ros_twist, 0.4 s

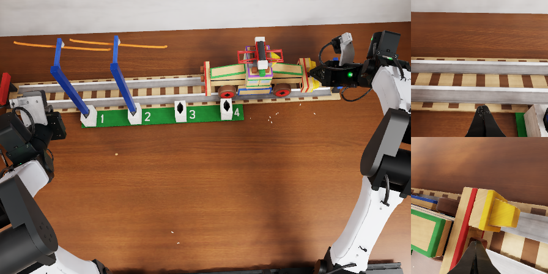R 539 -300 82, 49 58 -65, 26 -81 -53, 0. L 443 413 101, 88 5 -47, 6 -100 1, 0. Camera 29 22 899, 37 -1 -93, -4 -100 0

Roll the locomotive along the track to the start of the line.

right_twist: {linear: {x: -0.002, y: 0.095, z: 0.000}, angular: {x: 0.02, y: -0.01, z: 0.02}}
right_gripper: {position: 0.000}
left_twist: {linear: {x: 0.000, y: 0.000, z: 0.000}, angular: {x: 0.00, y: 0.00, z: 0.00}}
left_gripper: {position: 0.000}
